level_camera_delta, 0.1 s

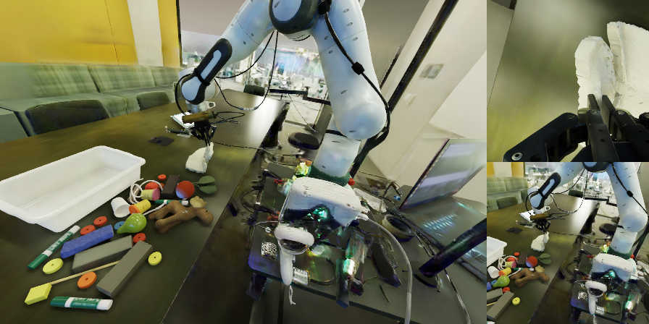R -133 387 784, 30 95 -2, -95 30 -11, 9. Camera 531, 8 52 85, 99 -15 0

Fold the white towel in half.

R464516506502502484491
